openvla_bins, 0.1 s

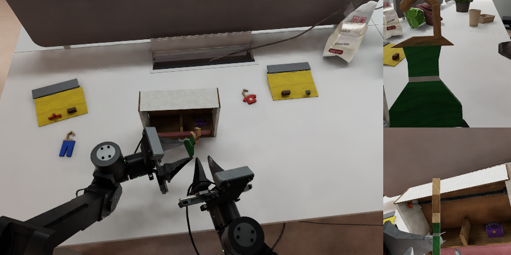R 29 77 615, -32 -84 44, 87 -8 48, 28. L -18 59 682, 94 -27 19, 33 82 -48, 43. Camera 756, 0 -50 -87

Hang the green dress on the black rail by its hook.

126 124 131 128 129 128 67 128 128 128 128 128 128 0
